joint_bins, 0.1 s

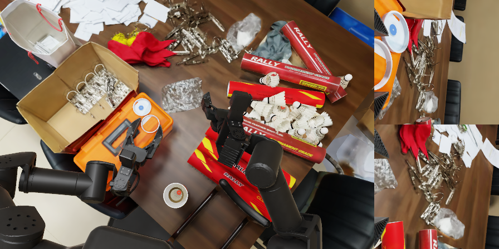R joints -39 -35 32 -114 -103 48 -62, 550 -73 285, 70 30 -65, 21 -95 -22, 76. L joints -27 53 -86 -122 42 -14 73, 413 136 175, 97 0 -24, 0 -100 0, 74. Camera 247 -62 1169, 20 7 -98, 33 -94 0

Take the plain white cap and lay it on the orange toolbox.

128 128 128 128 128 128 128 179 128 128 128 127 128 128 127 181
